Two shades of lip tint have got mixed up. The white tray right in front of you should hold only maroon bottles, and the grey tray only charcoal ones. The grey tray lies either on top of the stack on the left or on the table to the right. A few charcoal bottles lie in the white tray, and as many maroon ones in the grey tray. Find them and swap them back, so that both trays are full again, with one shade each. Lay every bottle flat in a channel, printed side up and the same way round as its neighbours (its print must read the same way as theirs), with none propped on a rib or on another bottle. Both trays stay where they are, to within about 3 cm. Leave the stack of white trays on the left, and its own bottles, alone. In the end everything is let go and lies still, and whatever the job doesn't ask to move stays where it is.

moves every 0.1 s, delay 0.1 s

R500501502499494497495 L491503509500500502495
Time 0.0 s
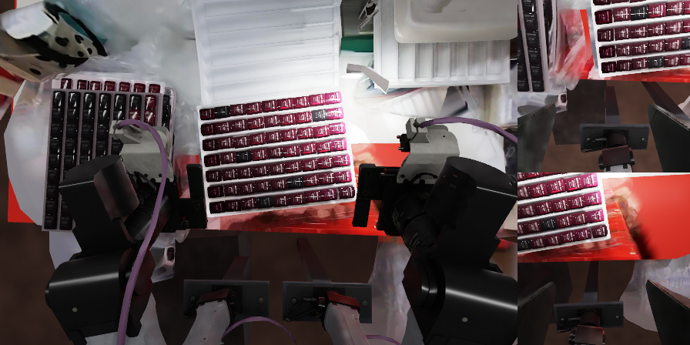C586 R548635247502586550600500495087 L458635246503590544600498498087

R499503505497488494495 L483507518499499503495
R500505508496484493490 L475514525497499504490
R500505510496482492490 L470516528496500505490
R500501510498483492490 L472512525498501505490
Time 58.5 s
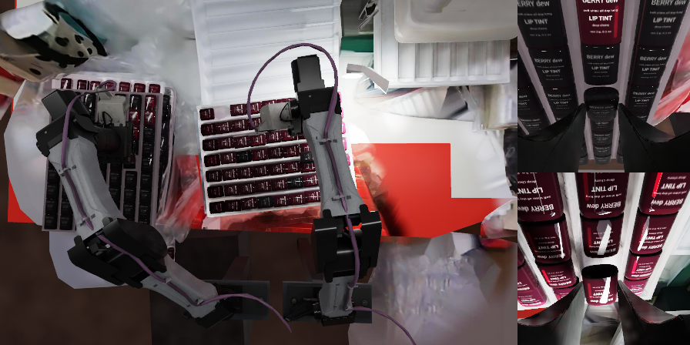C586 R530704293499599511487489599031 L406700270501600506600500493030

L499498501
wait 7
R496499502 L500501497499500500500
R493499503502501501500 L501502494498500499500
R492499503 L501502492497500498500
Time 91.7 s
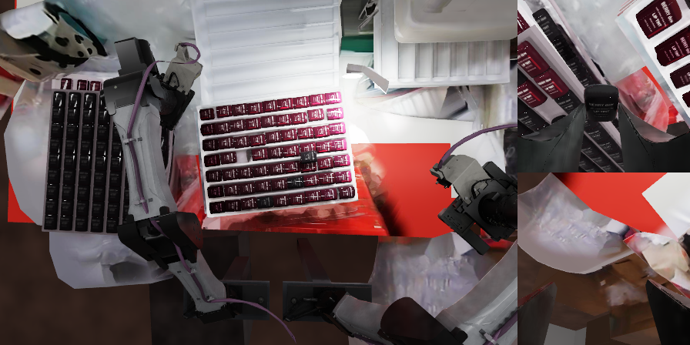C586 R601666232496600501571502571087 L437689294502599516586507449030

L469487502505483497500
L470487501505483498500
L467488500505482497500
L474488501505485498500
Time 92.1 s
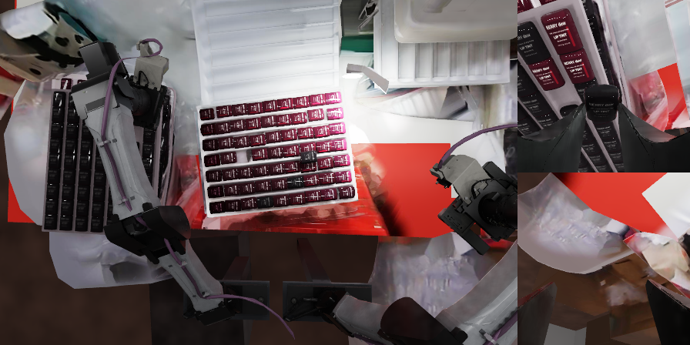C586 R601666232496600501571502571087 L425690293502598518594505467030

L467490497505483498500
L467490495505483498500
L470489496505484498500
L476494496503488499500
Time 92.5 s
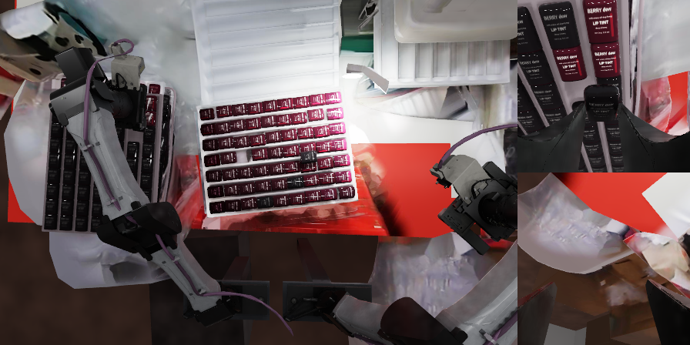C586 R601666232496600501571502571087 L416691292501598520598502483030

L483498498502492500500
L488500499502496500500
L489498500502497500500
L488496500503497501500
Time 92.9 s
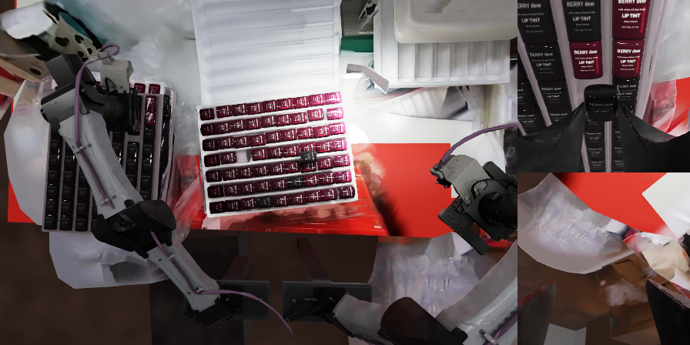C586 R601666232496600501571502571087 L411695290501598519599500490030

L489493500503497501500
L491493499502498501500
L493495498
L492497498
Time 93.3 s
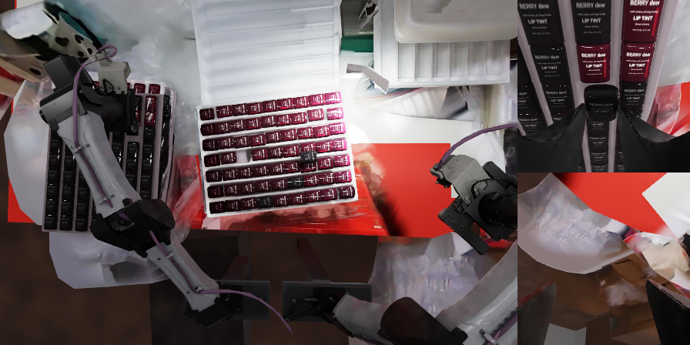C586 R601666232496600501571502571087 L410697290501598519600500491030

L491496498
L492496496501499500500
L494494495
L495492497
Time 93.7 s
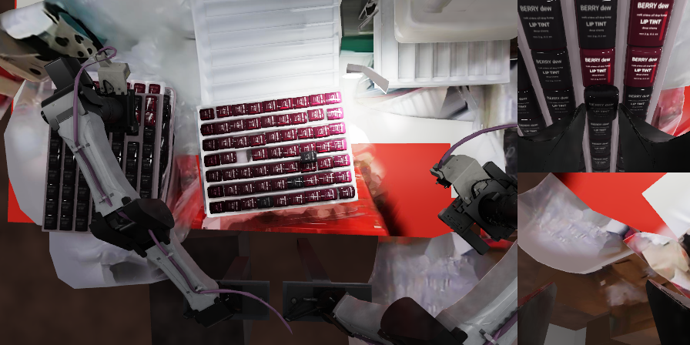C586 R601666232496600501571502571087 L409699290501598519600500492030

L495491498
L495489499
L494487500
L495487500502499502500
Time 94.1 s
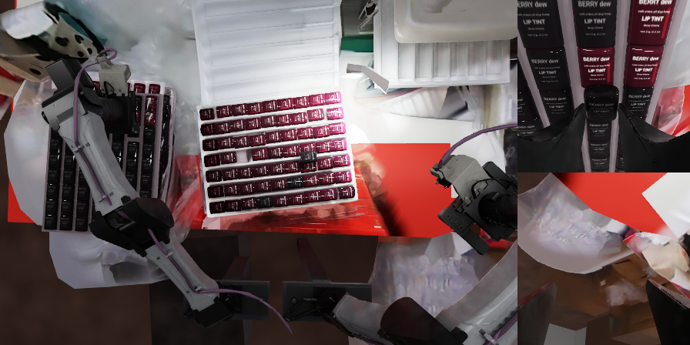C586 R601666232496600501571502571087 L409700289502598518600499492030

L496489502503500502500
L498493501
L499493500
L500494499
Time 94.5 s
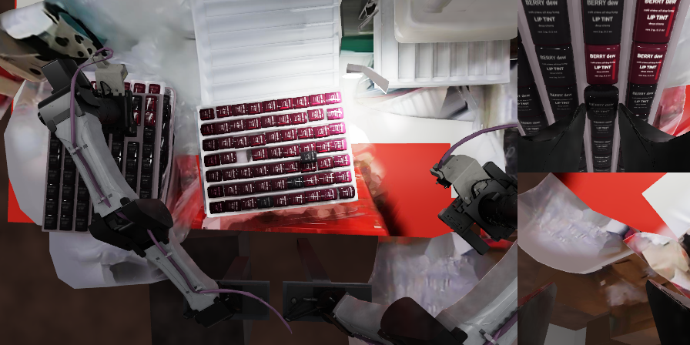C586 R601666232496600501571502571087 L407698290502598519600500493030

L500494499
L500493499
L499491500
L499492500
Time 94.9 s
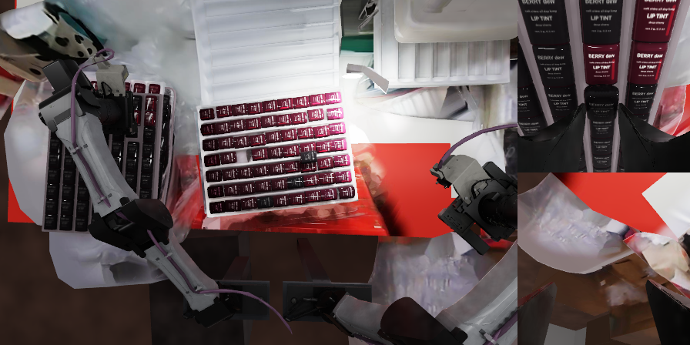C586 R601666232496600501571502571087 L408699289502598519600500492030

L499495500
hold
hold
L500502500
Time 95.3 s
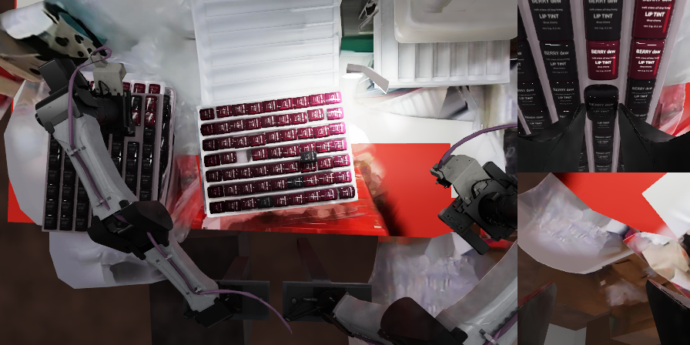C586 R601666232496600501571502571087 L407696290501598520600501492030

L500502500
L500502500
L500502500
L500502500
L500502500
L500502500
L500502500
L500505500499500499500
L500508499498500499500
L500510500
L500514501498500499500
L500517500497500499500
L500517500497500499500
L500516500
L499514501
L499514501
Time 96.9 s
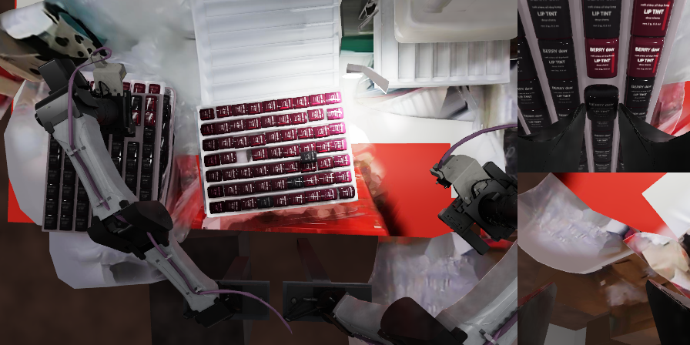C586 R601666232496600501571502571087 L408696289501598520600500492030

L499514501
L500514500
L500514500
L500514500
L500514500
L500513500
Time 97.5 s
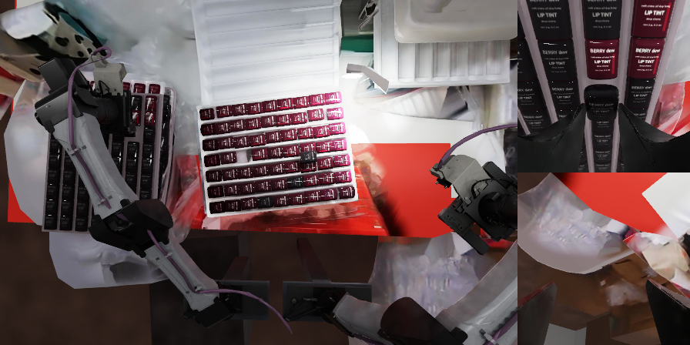C586 R601666232496600501571502571087 L408697289502598519600500492030

L500509500
L499503501
L499499502
L500499502
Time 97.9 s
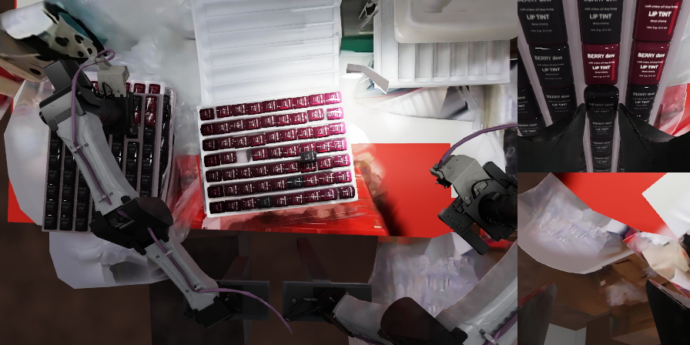C586 R601666232496600501571502571087 L407700289502599517600499492030

hold
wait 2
L501499496
L501498493498500499500
L503498487496500498500
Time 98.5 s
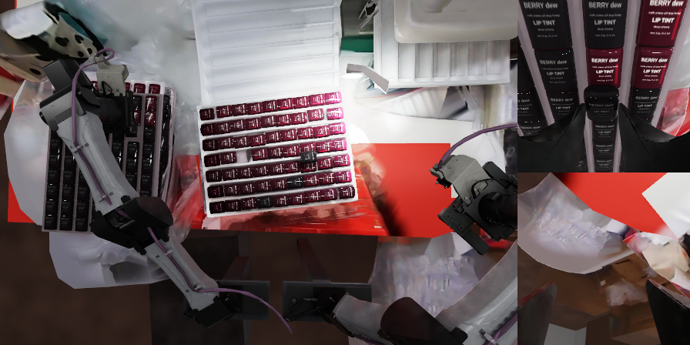C586 R601666232496600501571502571087 L407700290502598518600500492031

L502498486496500497500
L499501490497500498500
L499503491497500498500
L499506494
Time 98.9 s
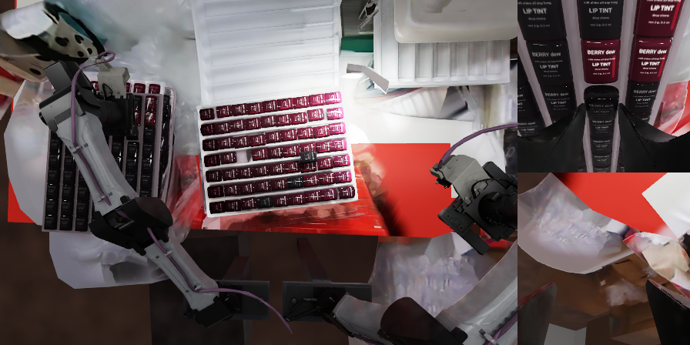C586 R601666232496600501571502571087 L407700288503599515600498492031

L500506495
L502507497
L504509499
L504509500
L504508500
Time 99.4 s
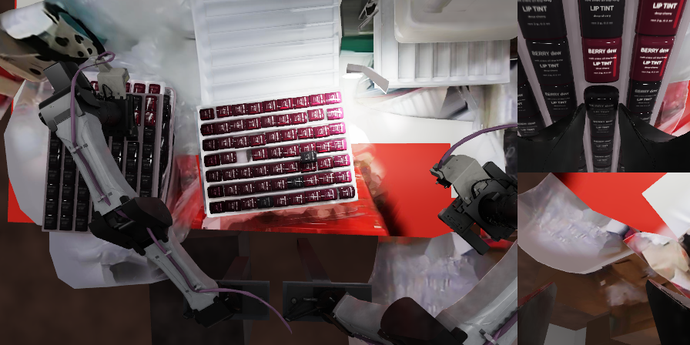C586 R601666232496600501571502571087 L407701287503599515600498492031

L503504500
L502500500
L502500500
L502500500
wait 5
L501500500500500500514
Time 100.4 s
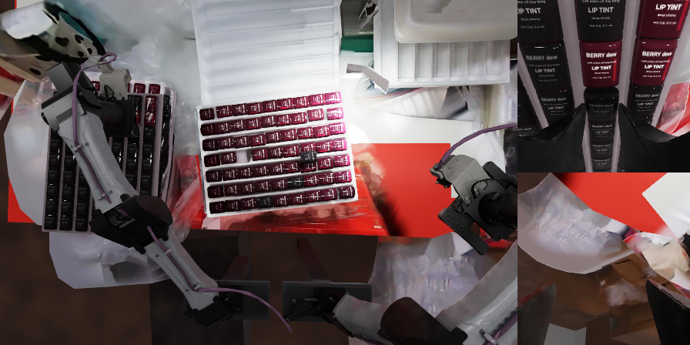C586 R601666232496600501571502571087 L407703287504599514600497493031

L501500500500500500507
hold
hold
hold
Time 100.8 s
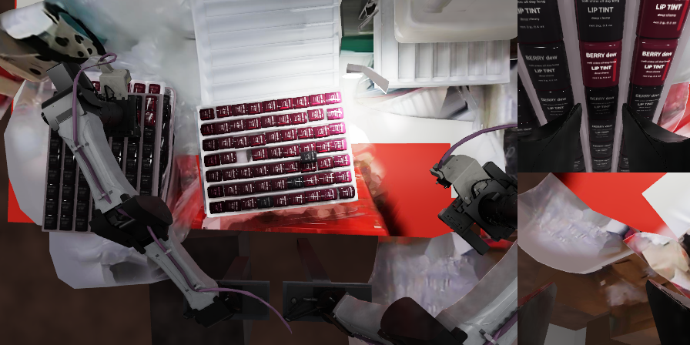C586 R601666232496600501571502571087 L407703287504599514600497493038

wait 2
L500489501503500501500
L499478503505500502500
L501471500505500502500
L501463500506500503500
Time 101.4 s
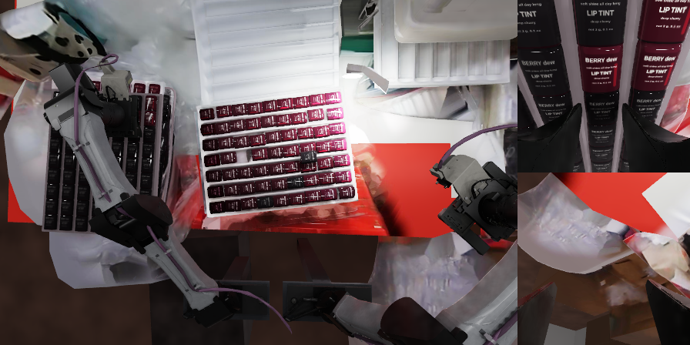C586 R601666232496600501571502571087 L407704287504599513600497493038

L501458500506500503500
L501456501507500503500
L499454504509500504500
L496448509512500506500
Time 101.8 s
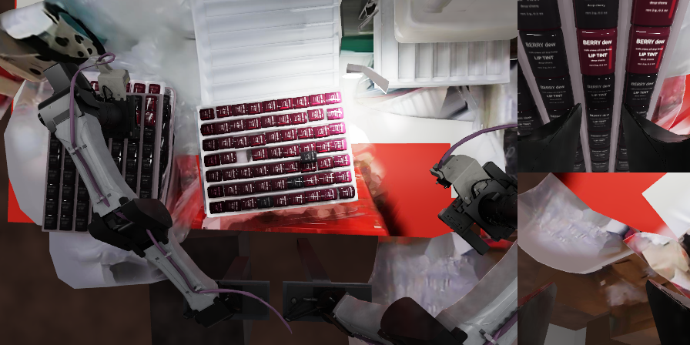C586 R601666232496600501571502571087 L408699286504599514600497493038

L492452515517499505500
L489461521520499504500
L493476521521500501500
L498492516519500497500
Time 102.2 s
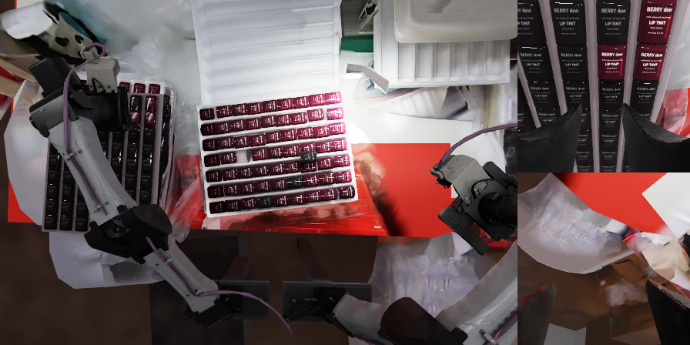C586 R601666232496600501571502571087 L405692293498595530600505492038

L500495505512500496500
L504496499506500495500
L505493501504500497500
L505491504504500498500
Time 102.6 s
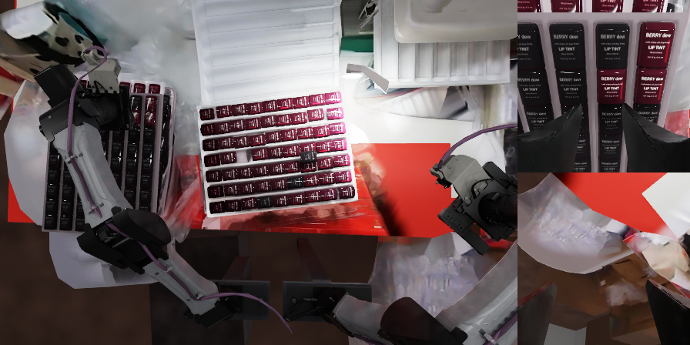C586 R601666232496600501571502571087 L406697296501592538600502492038

L506493503504500499500
L505495503503500499500
L506493500
L506490503
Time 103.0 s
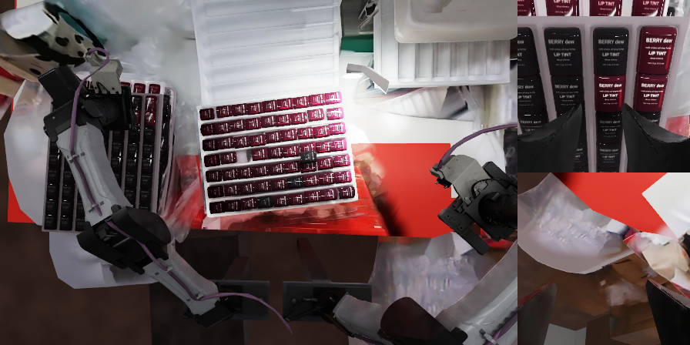C586 R601666232496600501571502571087 L406699296502592539600502492038

L506493503
L507496503502500499500
L508496502
L506494503
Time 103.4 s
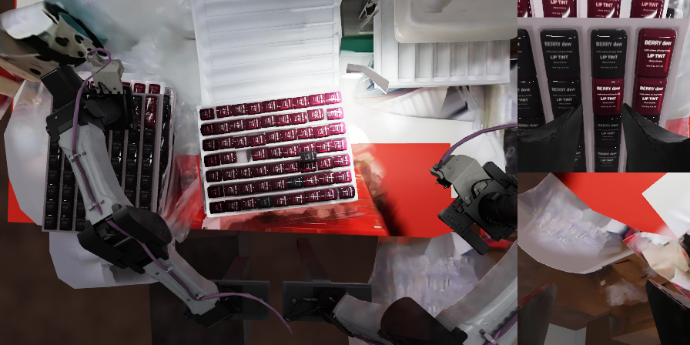C586 R601666232496600501571502571087 L407700297502592539600501493038

L505493502
L504492502
L504492501
L504492502
L504492501
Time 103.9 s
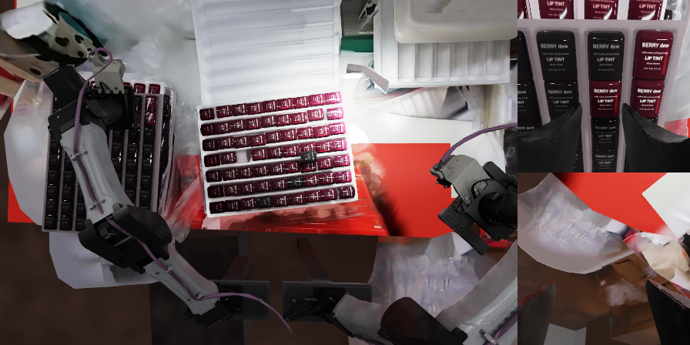C586 R601666232496600501571502571087 L407701297502592539600501493038

L503491502
L501491501
L500490502
L499491501
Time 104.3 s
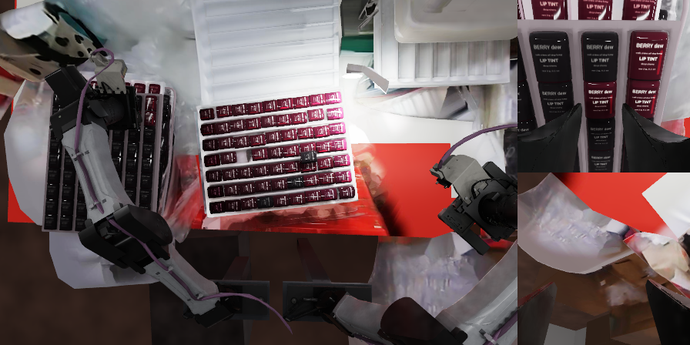C586 R601666232496600501571502571087 L408701297503592539600500492038

L499495501
hold
hold
L499502500
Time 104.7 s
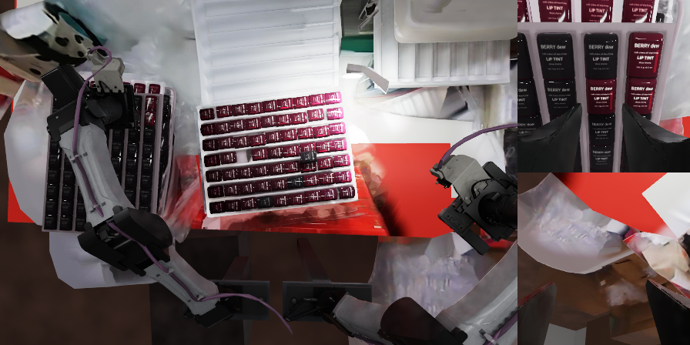C586 R601666232496600501571502571087 L408698297502591541600501492038

L499502500
L499502500
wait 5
L499506500499500499500
L499510500
L499514500498500499500
L500518500497500498500
L500521500497500498500
L500523500496500498500
L500524500496500498500
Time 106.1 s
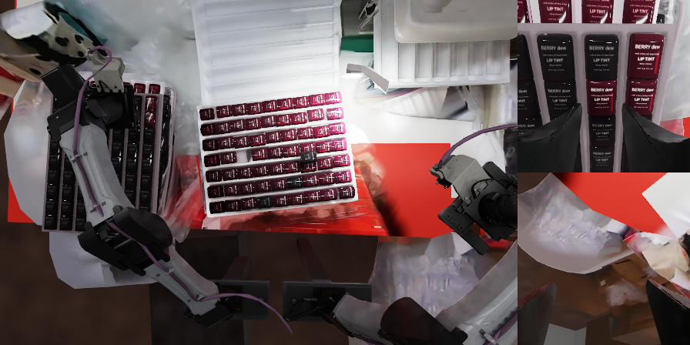C586 R601666232496600501571502571087 L408699297502591541600501492038

L499522501497500498500
L499515502
L498510502500500499500
L498509502
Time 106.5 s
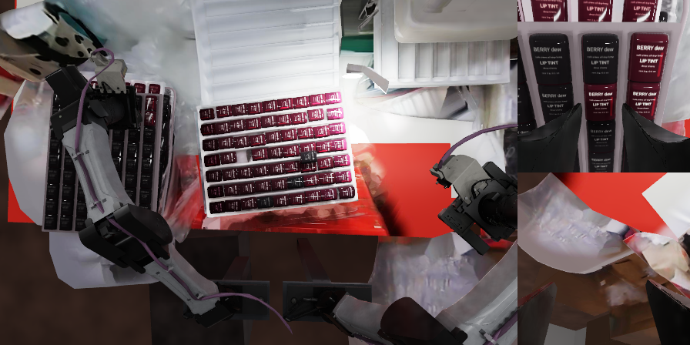C586 R601666232496600501571502571087 L408702297503592539600500492038

L499510501
L500511499
L500510499
L499510499
L499510499
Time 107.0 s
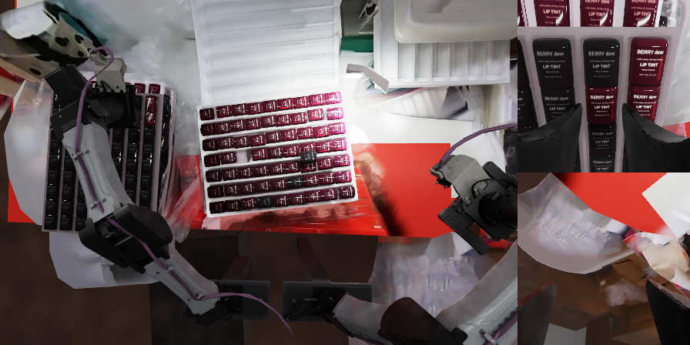C586 R601666232496600501571502571087 L408701298503591540600500492038

L500509499
L500504500
hold
hold
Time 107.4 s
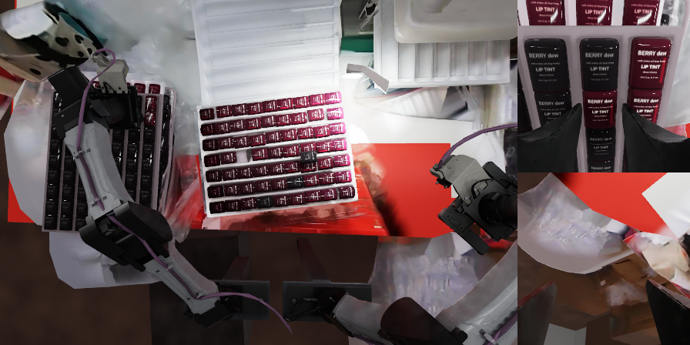C586 R601666232496600501571502571087 L408704298504592539600499492038

L499500500500500500495
L499500500500500501495
L500500501500500501490
L500500500499500500490
L499500499499500500490
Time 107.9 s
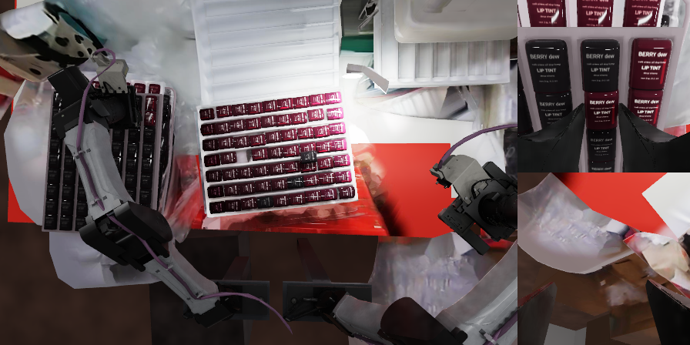C586 R601666232496600501571502571087 L408704298504592539600499492031

L499500499499500500495
L500500500500500501495
L499488501502500502495
L498476502504500503505
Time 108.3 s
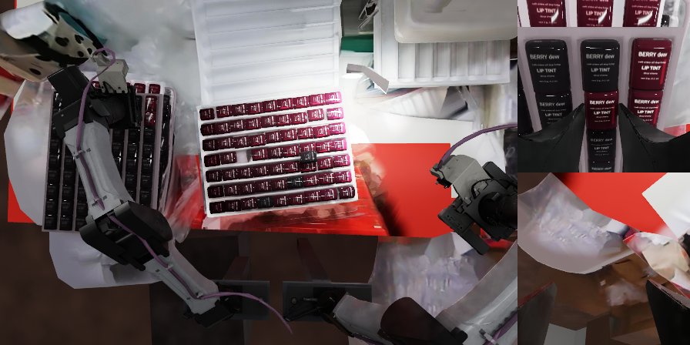C586 R601666232496600501571502571087 L408704298504592539600499492030

L498473501504500503500
L499470499504500503500
L499464499505500503500
L499459498505500503500
L499452500507500504500
L498444502509500506500
L497436505511500507500
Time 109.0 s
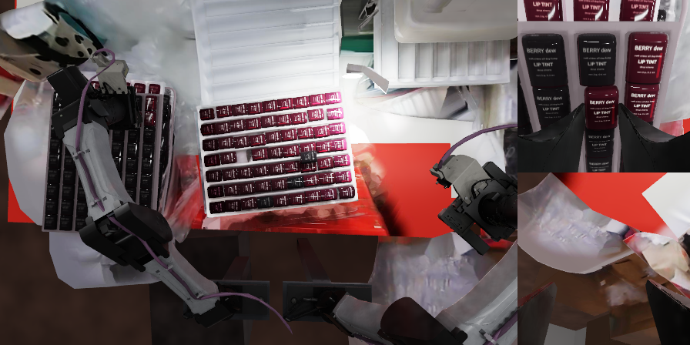C586 R601666232496600501571502571087 L409702297505592538600498492030

L495432507513500507500
L507444506510505507500
L520456503506511507500
L534469499501517506500
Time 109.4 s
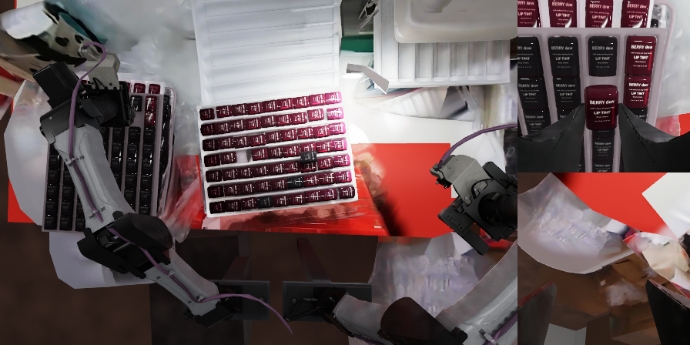C586 R601666232496600501571502571087 L409692298502590544600502491030

L545481496498522506500
L535485495498518505500
L534483491499518505500
L535479489500520506500
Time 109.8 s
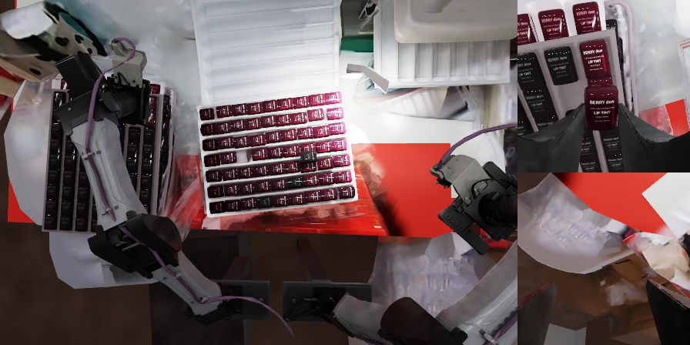C586 R601666232496600501571502571087 L421692299507592539596504473030

L526477490501516505500
L532475490501518505500
L536477488500520505500
L542479483499523505500
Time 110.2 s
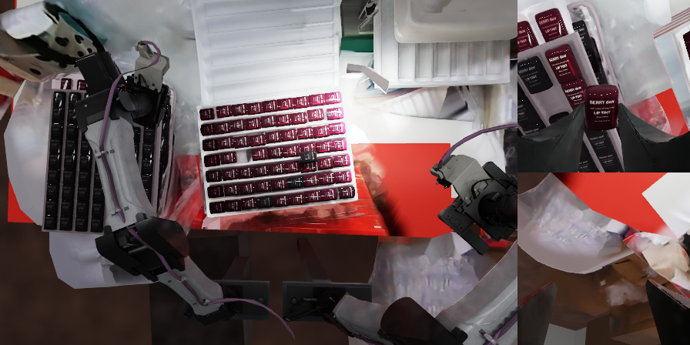C586 R601666232496600501571502571087 L430691297511593534591504458030

L545479483500525505500
L543480481500526505500
L541481480500526505500
L539483479500526504500
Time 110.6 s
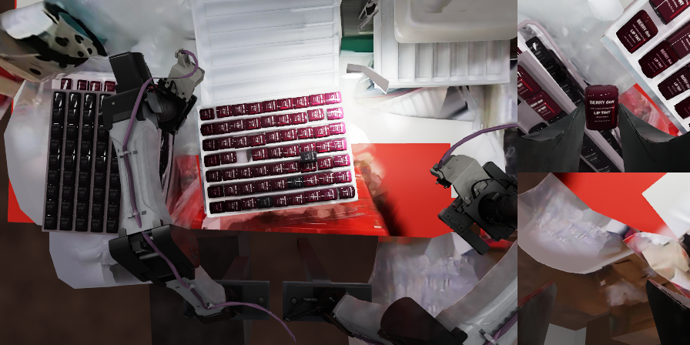C586 R601666232496600501571502571087 L444691293517595526578503438030

L539484477500526504500
L538485476500526503500
L537486475500526503500
L536487474501526503500
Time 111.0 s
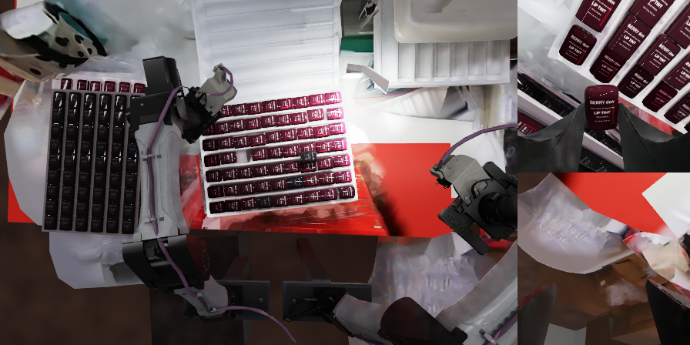C586 R601666232496600501571502571087 L457691287520597517560501420030

L535489472500526502500
L534491471500526502500
L533493471500526501500
L532497471499526501500
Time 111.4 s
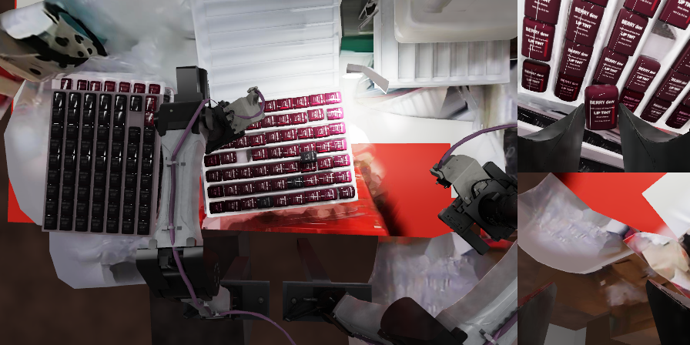C586 R601666232496600501571502571087 L469692280522597507538498408030

L529498473499524501500
L521497478501519500500
L515499484501513500500
L510501488501508500500
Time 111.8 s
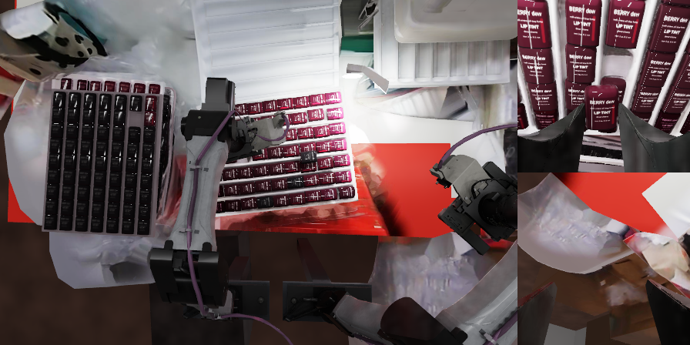C586 R601666232496600501571502571087 L478696274522598498518494402030

L509502491501506499500
L508503491501505499500
L508503492501505499500
L507501492501504499500
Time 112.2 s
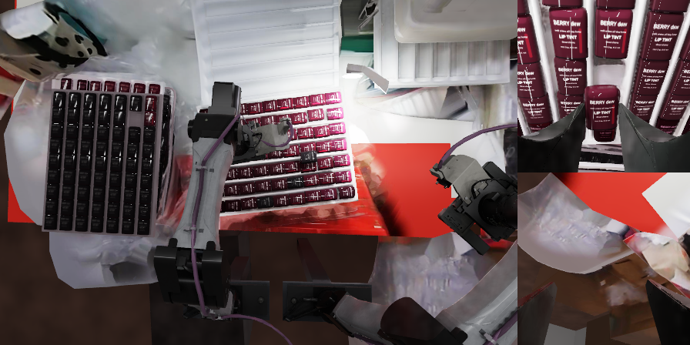C586 R601666232496600501571502571087 L480698272522598497514493401030

L507501493500503499500
L506502493
L507504493
L507507492499502500500
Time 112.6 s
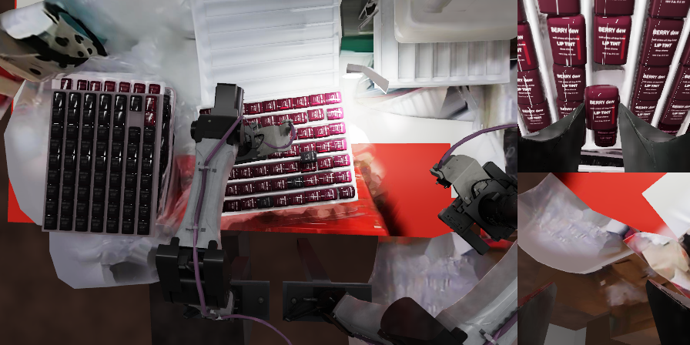C586 R601666232496600501571502571087 L481700273522598497513494401030

L506505491
L505504492
L503503492
L502503492
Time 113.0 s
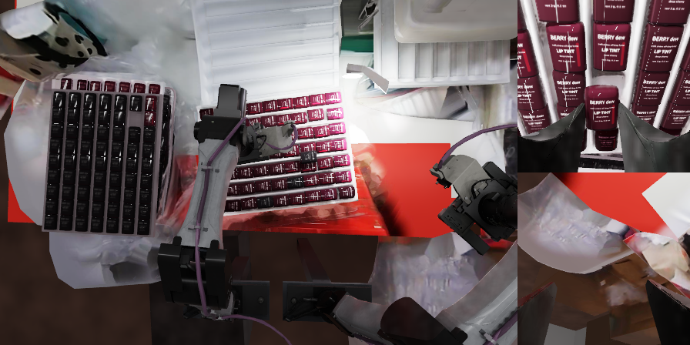C586 R601666232496600501571502571087 L482700273522598497512495401030

L503503491
L503503492
L502502494
L501499497
L500498499
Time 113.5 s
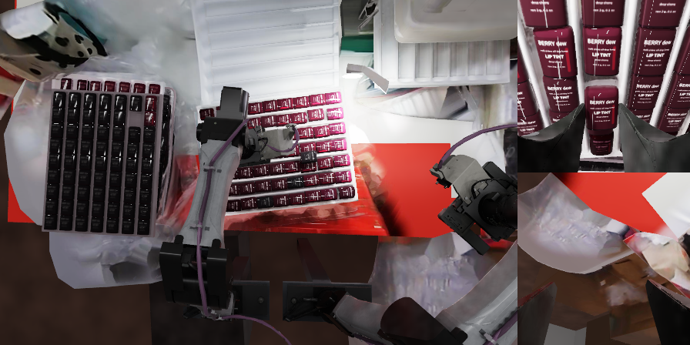C586 R601666232496600501571502571087 L482702271522597495511492401030

L500497500
L501496501
L501496501
L501496501
L500496501
L500496501
L500496501
L500497501
L500497500
hold
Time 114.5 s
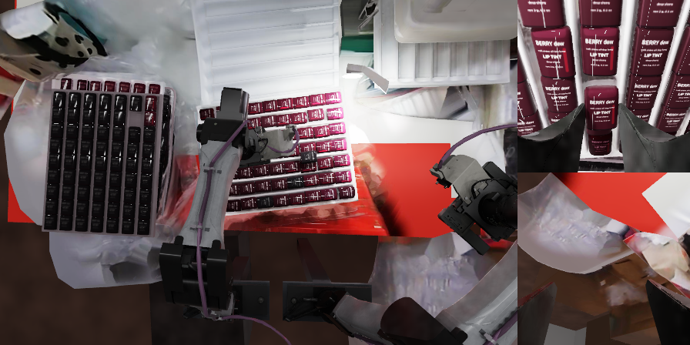C586 R601666232496600501571502571087 L483702270522598495511493401030

hold
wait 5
L503501501
L505500502
L506500503501500499500
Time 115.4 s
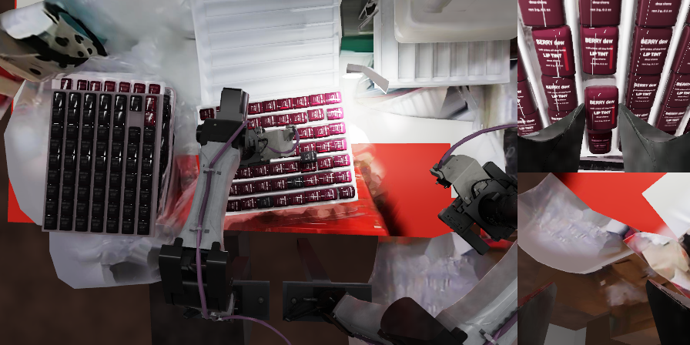C586 R601666232496600501571502571087 L483701270522598495511493401030

L507500503
L508501503
L510501501
L508508500498500500500
